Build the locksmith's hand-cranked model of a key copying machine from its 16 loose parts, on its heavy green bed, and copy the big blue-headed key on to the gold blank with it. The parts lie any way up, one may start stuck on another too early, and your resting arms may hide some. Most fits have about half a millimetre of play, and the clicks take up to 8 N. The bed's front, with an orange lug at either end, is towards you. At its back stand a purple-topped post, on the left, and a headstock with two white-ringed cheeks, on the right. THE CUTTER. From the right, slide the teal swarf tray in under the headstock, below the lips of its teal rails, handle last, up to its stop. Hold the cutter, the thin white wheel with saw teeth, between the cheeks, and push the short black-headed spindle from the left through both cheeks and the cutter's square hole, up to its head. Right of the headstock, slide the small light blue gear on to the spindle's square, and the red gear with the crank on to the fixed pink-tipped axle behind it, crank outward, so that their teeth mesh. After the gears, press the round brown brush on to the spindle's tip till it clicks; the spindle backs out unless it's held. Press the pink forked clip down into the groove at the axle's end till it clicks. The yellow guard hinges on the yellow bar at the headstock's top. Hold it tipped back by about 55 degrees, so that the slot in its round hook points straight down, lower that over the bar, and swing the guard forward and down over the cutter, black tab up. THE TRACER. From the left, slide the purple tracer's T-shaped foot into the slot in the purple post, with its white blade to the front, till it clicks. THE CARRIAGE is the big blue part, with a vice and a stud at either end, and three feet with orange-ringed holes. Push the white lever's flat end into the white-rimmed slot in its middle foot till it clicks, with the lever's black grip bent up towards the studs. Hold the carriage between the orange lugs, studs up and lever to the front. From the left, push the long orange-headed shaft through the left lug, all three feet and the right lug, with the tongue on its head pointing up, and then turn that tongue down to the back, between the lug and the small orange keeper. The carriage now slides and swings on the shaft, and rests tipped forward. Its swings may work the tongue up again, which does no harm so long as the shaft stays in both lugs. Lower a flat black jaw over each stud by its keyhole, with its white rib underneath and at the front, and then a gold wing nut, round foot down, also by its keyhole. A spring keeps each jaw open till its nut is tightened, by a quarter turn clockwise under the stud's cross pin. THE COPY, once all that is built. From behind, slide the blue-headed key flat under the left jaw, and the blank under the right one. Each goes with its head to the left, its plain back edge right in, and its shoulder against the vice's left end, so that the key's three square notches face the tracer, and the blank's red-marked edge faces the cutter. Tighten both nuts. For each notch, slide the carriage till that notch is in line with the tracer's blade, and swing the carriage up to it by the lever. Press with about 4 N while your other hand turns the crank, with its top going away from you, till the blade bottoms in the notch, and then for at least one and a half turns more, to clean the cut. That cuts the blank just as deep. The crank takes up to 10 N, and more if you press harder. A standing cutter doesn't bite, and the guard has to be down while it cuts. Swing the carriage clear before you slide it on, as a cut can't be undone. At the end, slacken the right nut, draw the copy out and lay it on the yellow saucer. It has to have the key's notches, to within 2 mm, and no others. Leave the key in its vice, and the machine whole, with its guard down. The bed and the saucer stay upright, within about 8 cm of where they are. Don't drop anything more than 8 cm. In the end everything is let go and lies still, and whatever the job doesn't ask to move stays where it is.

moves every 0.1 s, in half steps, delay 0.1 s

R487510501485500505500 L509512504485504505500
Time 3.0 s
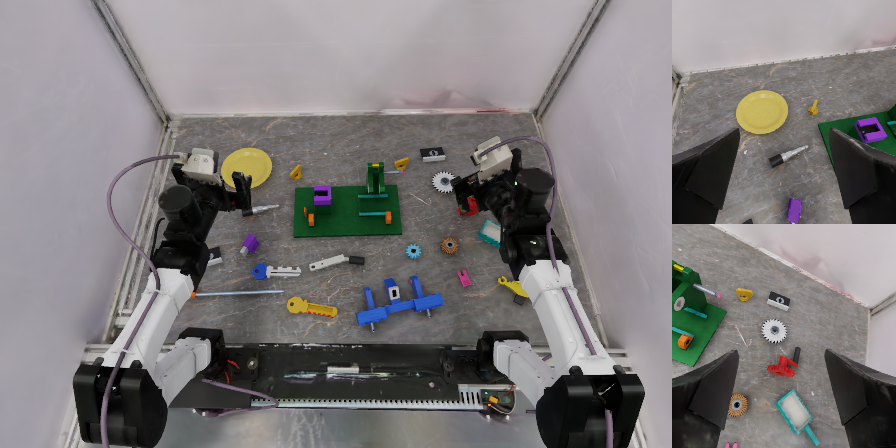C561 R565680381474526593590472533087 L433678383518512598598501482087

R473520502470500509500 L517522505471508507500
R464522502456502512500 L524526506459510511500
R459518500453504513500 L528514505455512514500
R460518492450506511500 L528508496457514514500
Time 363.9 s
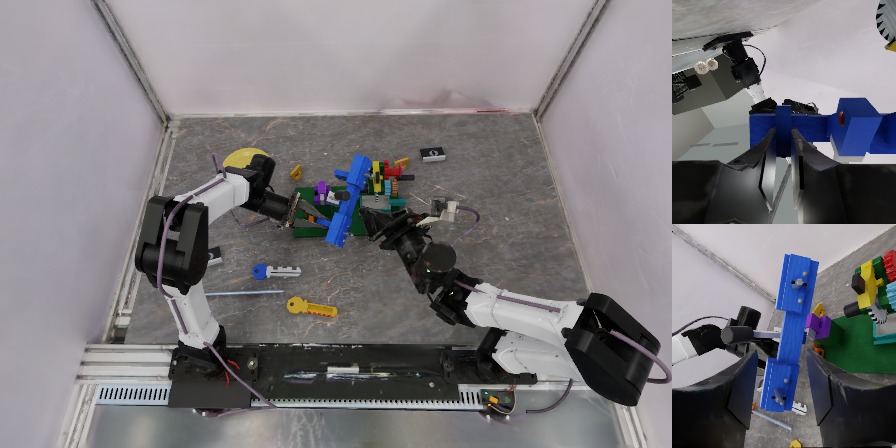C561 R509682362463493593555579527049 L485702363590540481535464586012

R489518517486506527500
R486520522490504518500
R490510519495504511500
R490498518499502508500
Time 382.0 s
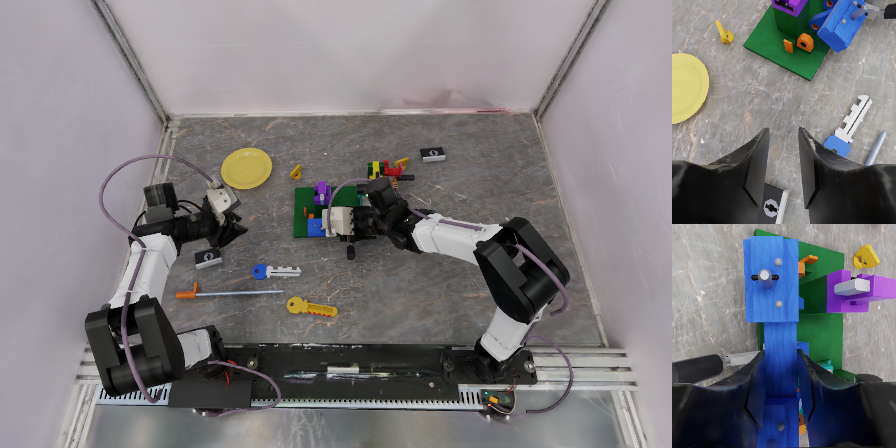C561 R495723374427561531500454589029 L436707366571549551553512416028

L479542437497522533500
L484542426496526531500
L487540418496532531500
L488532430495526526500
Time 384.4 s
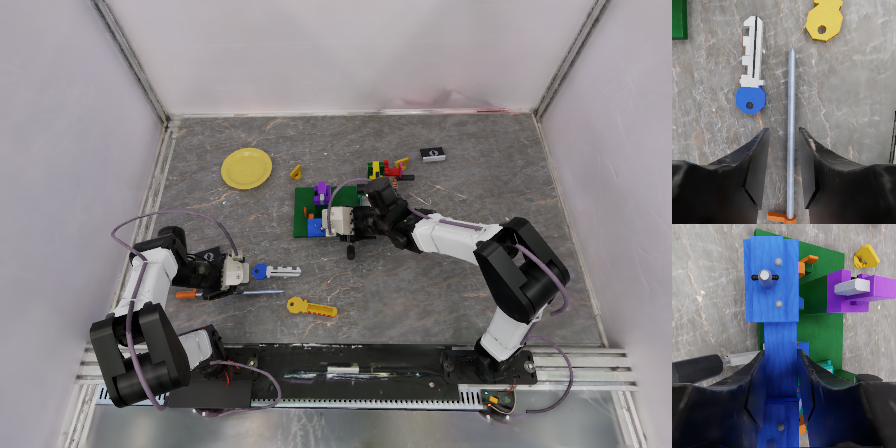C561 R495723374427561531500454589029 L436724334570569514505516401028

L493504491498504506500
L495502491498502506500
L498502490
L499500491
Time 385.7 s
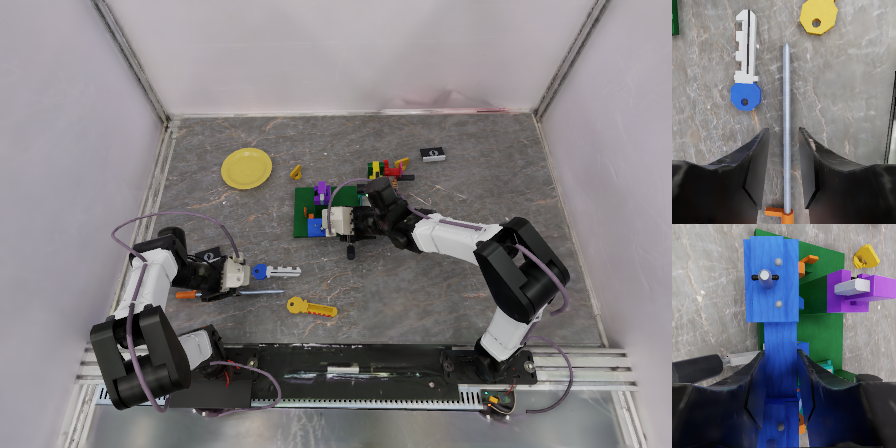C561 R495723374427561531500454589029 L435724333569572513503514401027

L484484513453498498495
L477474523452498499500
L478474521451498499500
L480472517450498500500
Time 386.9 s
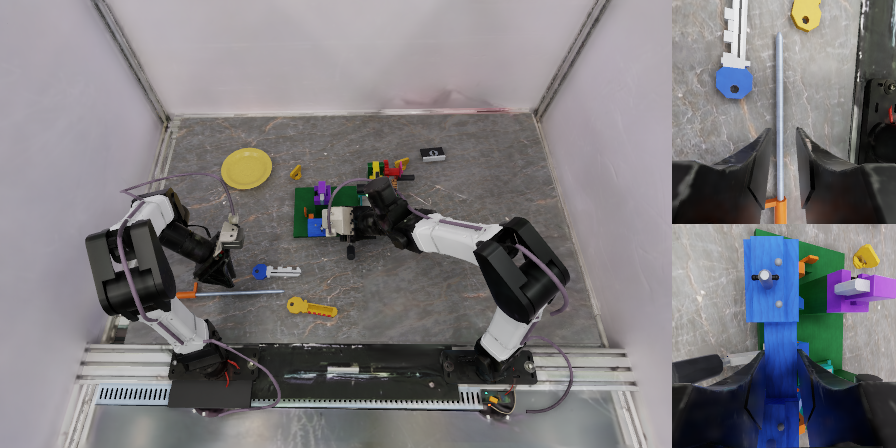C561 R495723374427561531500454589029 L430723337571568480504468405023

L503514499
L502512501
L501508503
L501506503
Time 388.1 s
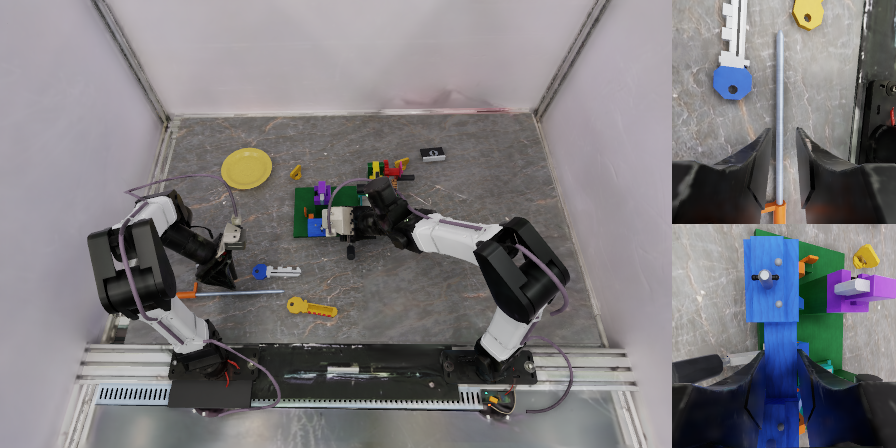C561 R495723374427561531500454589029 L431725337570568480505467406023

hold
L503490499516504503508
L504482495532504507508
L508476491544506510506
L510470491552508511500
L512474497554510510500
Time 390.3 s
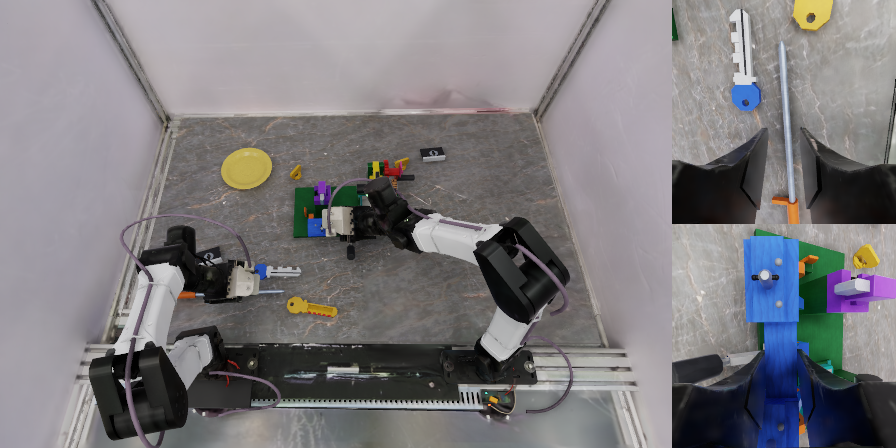C561 R495723374427561531500454589029 L436723332561578515497521402030

L504496510505500498500
L503496508
L503496503
L504496502
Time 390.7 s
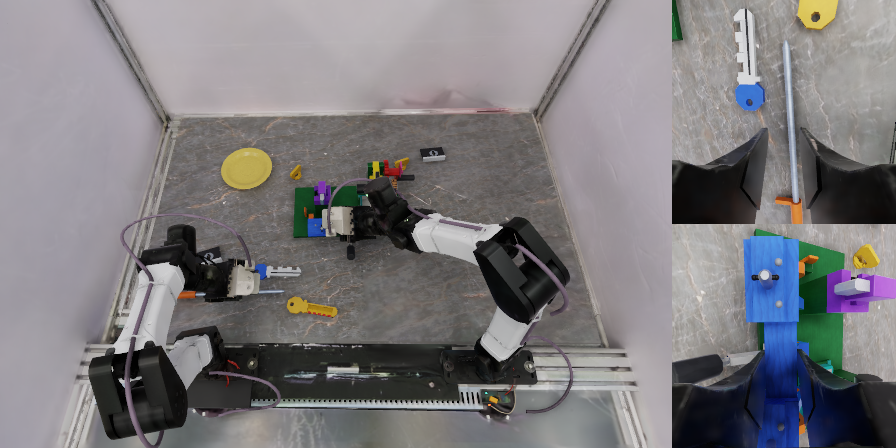C561 R495723374427561531500454589029 L436723333560578516497523403030

L504498500
L503498499
hold
hold
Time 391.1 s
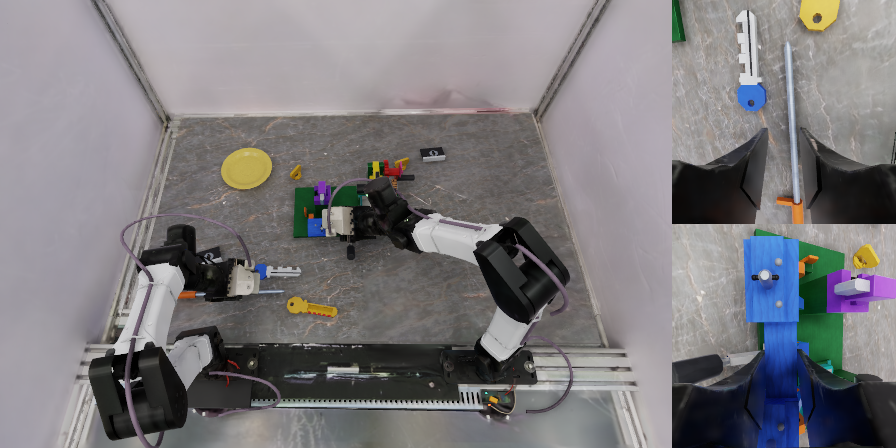C561 R495723374427561531500454589029 L436723333561577517497524403030

hold
hold
hold
L488494497486496492500
L477488497473494486500
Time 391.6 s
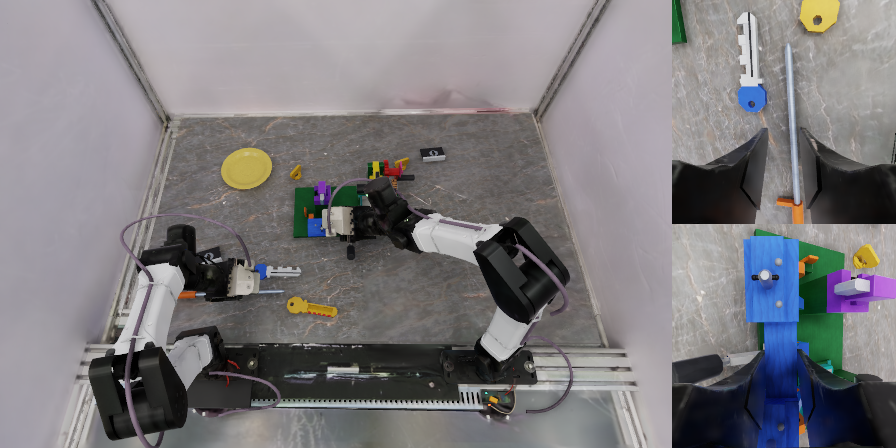C561 R495723374427561531500454589029 L437723333561577517497524403030

L477486497471494486500
L478486506474496485500
L483490504478498484500
L486488503486498487500
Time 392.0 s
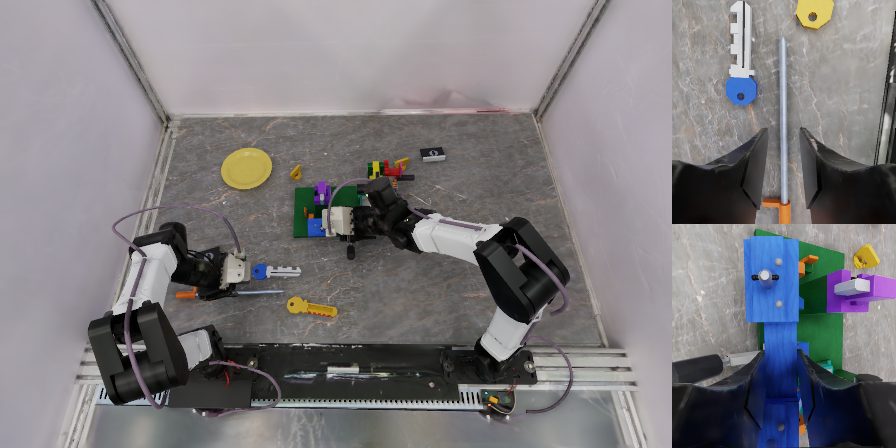C561 R495723374427561531500454589029 L433723332566574508503508400030

L491496505491500492500
L501498503
L505502504
L505508504
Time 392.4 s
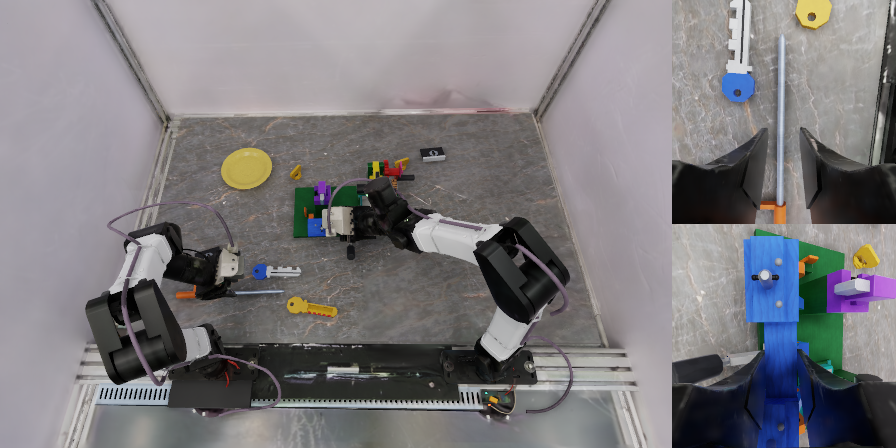C561 R495723374427561531500454589029 L432724333569572505505502400030

L505512504
L504512502
L505508498
L503504499
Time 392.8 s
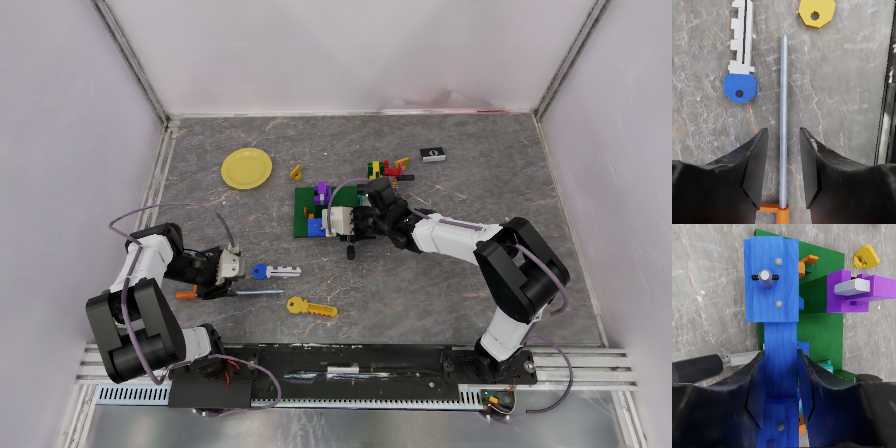C561 R495723374427561531500454589029 L432725333569572506505503400030

L503502497
L503502497
L503502497
L502502496
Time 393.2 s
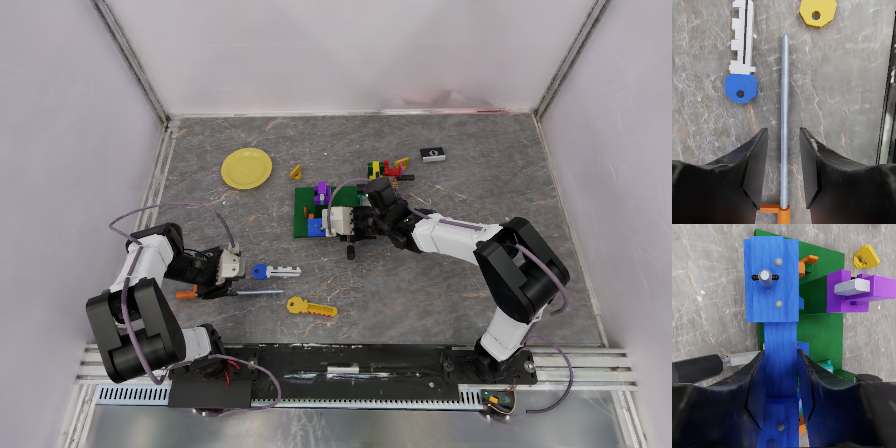C561 R495723374427561531500454589029 L432725334569572506505504400030

hold
hold
hold
hold
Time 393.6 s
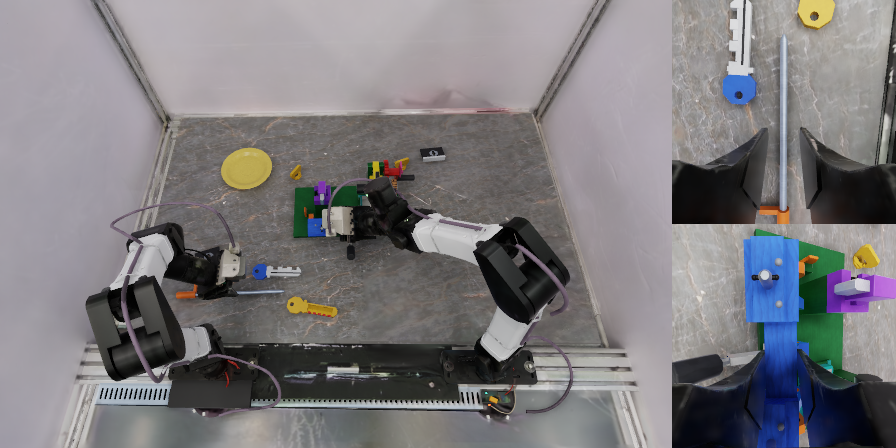C561 R495723374427561531500454589029 L433725333570572505504503400030

L504518502504502500500
L507532503510502502500
L510540507513502501500
L508530512514502502500
L502522520514500502500
L502518520512500503500
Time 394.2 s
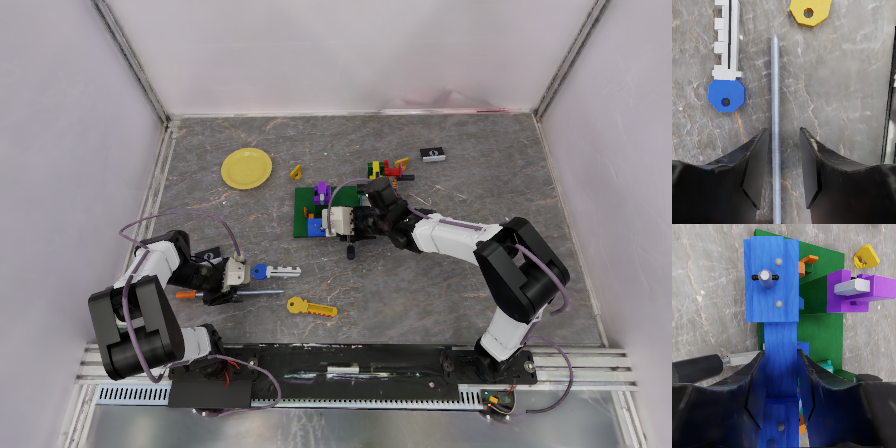C561 R495723374427561531500454589029 L434731332570571505503504400030

L502520516510500502500
L503516512506500501500
L502516510
L504516510
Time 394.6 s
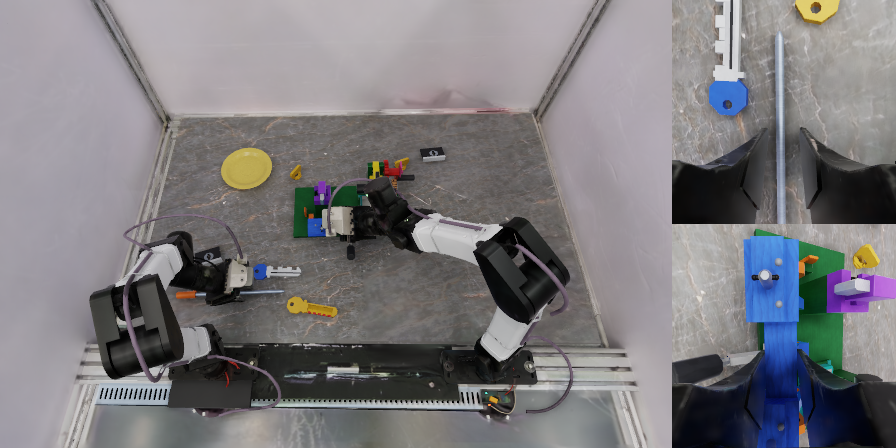C561 R495723374427561531500454589029 L435733333570571507503507400030

L505518509
L503516508
L501510509
L501504509
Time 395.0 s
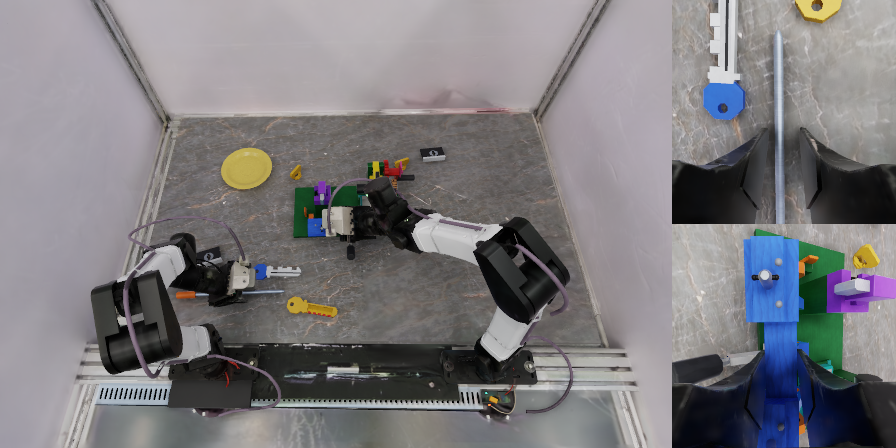C561 R495723374427561531500454589029 L436735333570571507503507400030

L499504508
L499504508
L499504506
L498504506
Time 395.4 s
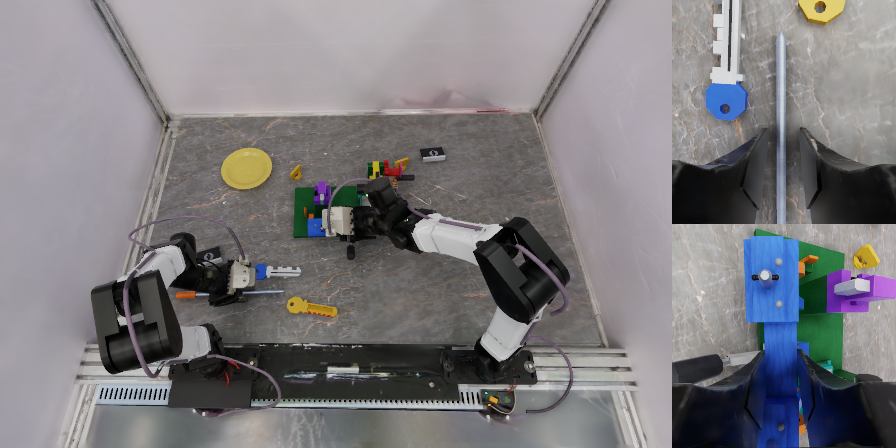C561 R495723374427561531500454589029 L436735333570571508504507400030

L498504504
L497504503
L497504501
L498504499
L498504499
L498504499
L498504499
L496504498
L496504498
L496504498501502503469
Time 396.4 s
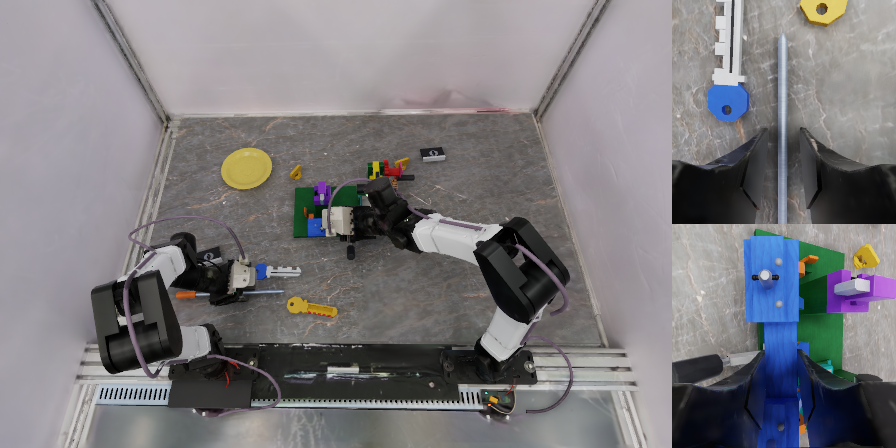C561 R495723374427561531500454589029 L436735334570570508504508400030

L496504498501500503469
L496504500500502504479
L495502502502502505492
L496502500500502504492
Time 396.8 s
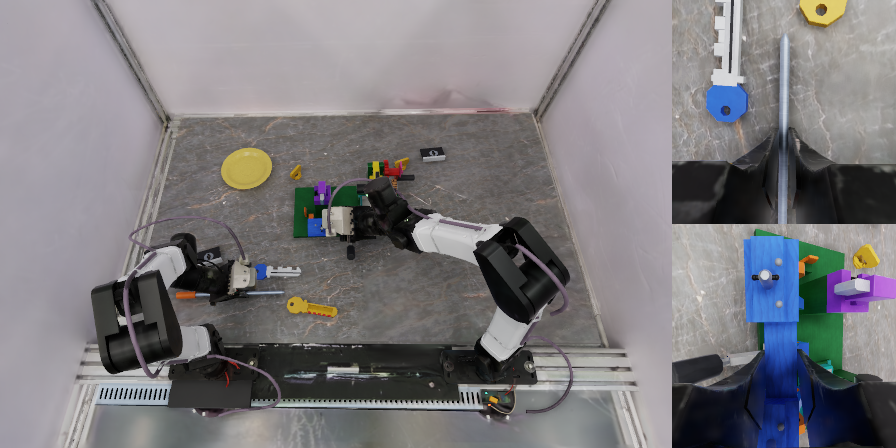C561 R495723374427561531500454589029 L436736333571570508504507400008

L496502500500502504492
L496502500
L496502500
L496502500
L496502500
L496502500
L496502500
L496502500
L496502500
L496502500
L496502500
L496502500
L496502500
L496502500
L494478498499500502492
L495454496
L496434520506500502492
L495418542512500503492
L499436569519500502492
L507460581520500500492
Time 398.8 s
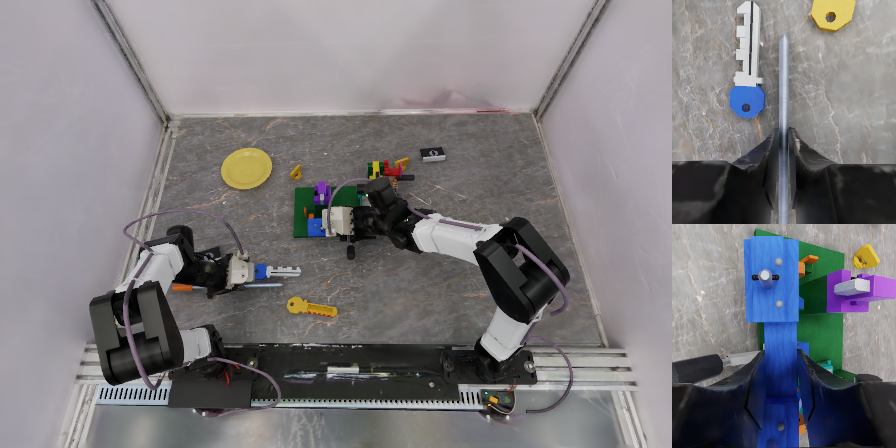C561 R495723374427561531500454589029 L436729338570571512503514401008

L511480587520498498492
L507482575517496496492
L507480590524496495492
L512476601528496495492
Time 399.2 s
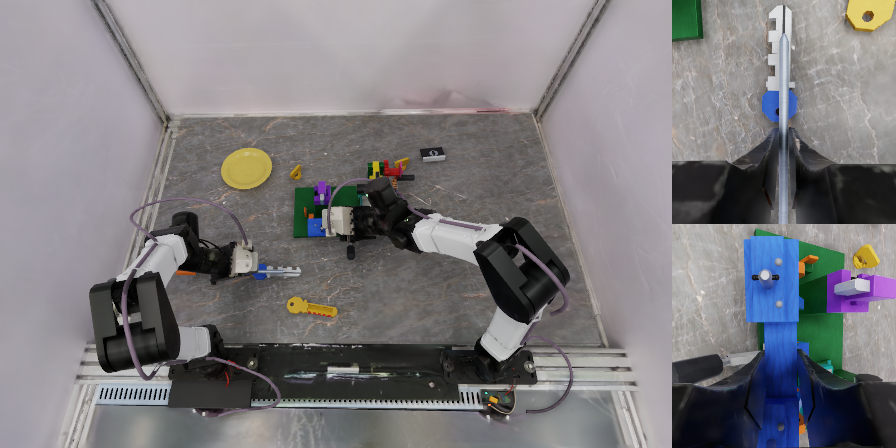C561 R495723374427561531500454589029 L437729346569571516501521402008

L515478608529498493492
L517478618532500492492
L517476624534498491492
L516474620535498493492
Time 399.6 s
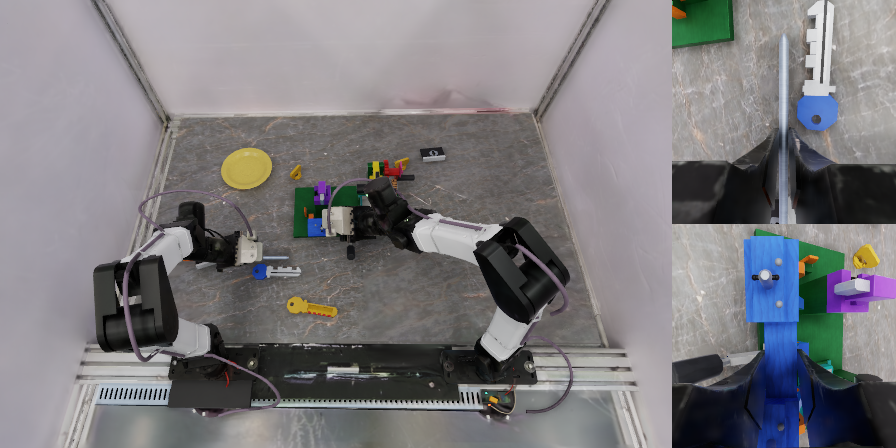C561 R495723374427561531500454589029 L438732356569569521500529404008

L518472616535498493492
L517470609534500493492
L513470601530500491492
L509468582525500493492
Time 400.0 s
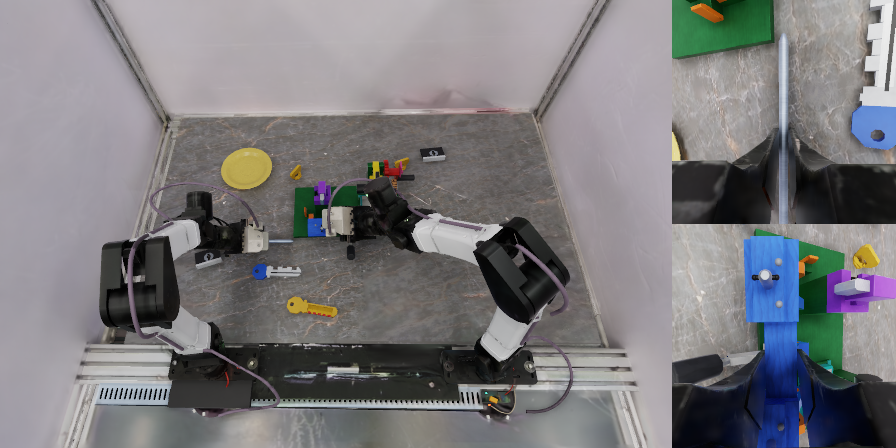C561 R495723374427561531500454589029 L440734368569566528500540408008

L514466569521500492492
L516462565522498494492
L517466562518498494492
L514468554516498494492
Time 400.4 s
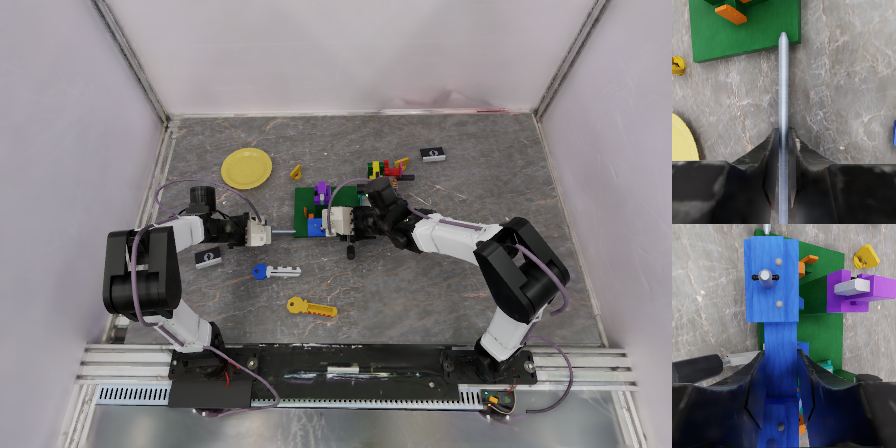C561 R495723374427561531500454589029 L442734375570563532500546411009

L514470545511498494492
L515470537510498496492
L519468532509500495492
L522470531508498497492
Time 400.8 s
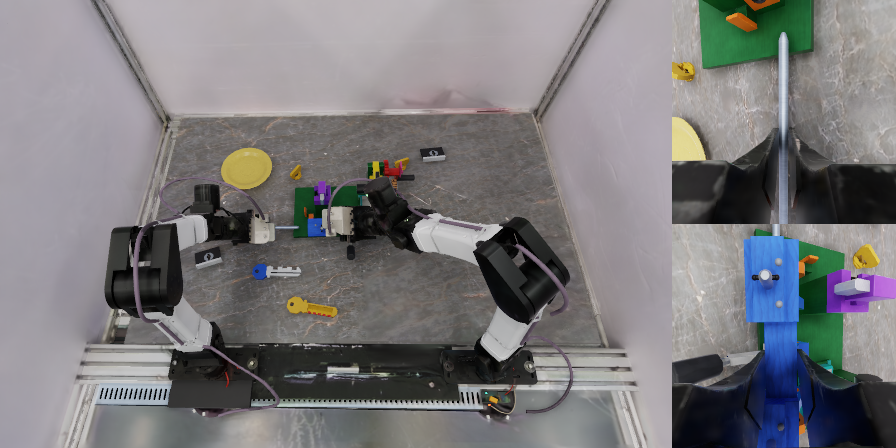C561 R495723374427561531500454589029 L444734377571562534500548412009

L514472528508498497492
L508472527507496499492
L500474526507496499492
L496476524505496498492
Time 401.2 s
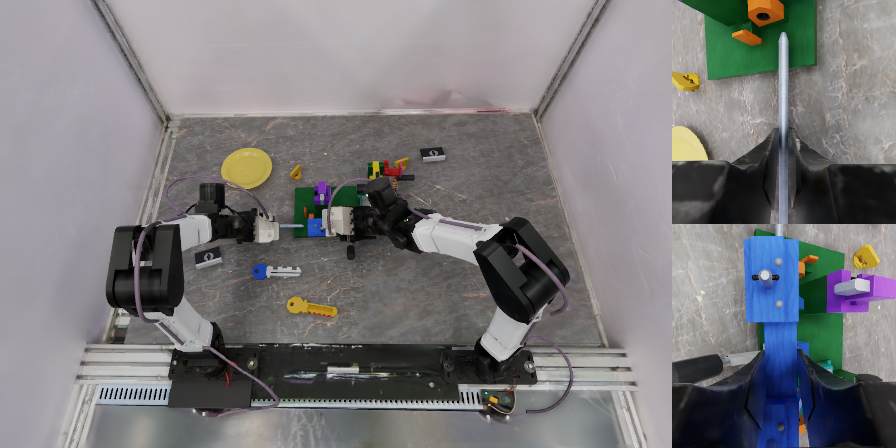C561 R495723374427561531500454589029 L447733378572561534500549413009

L497476523506496501492
L497476523506496501492
L497478523506496501492
L498478521506498501492
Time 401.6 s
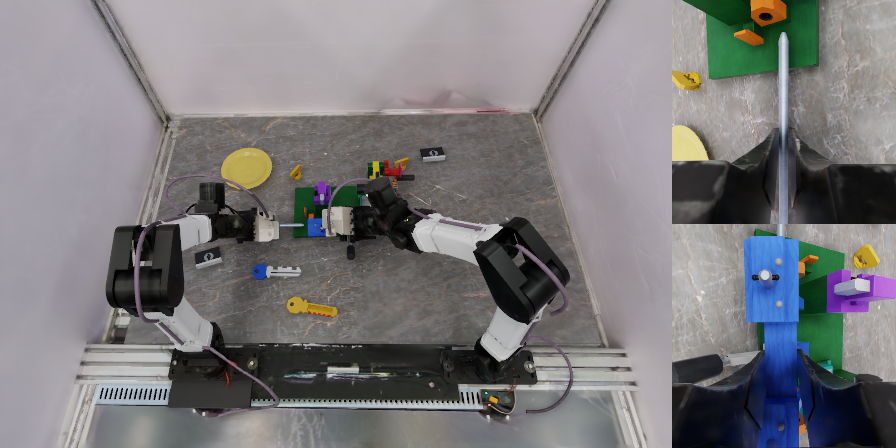C561 R495723374427561531500454589029 L447732378572561534501548413008

L497484516
L499490508
L497496501
hold
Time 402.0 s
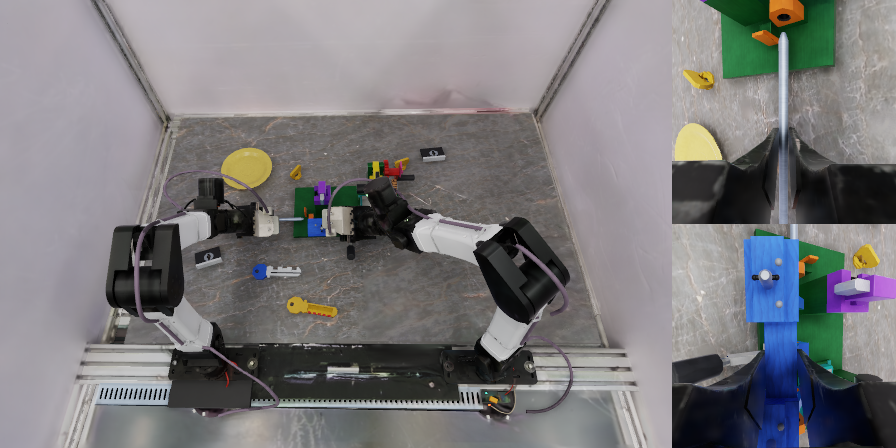C561 R495723374427561531500454589029 L447730381572560536501551414008

hold
R502500501 L503498497
R502500501503498499490 L510500498500498500492
L514502497
L517504496
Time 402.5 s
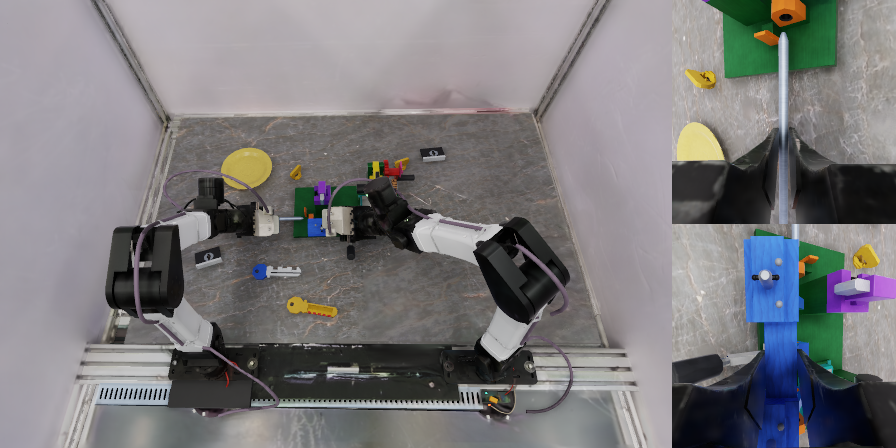C561 R495723374427561531500454589029 L447730381571560537502551414008

L515506495
L509508493
L508508492
L508510491
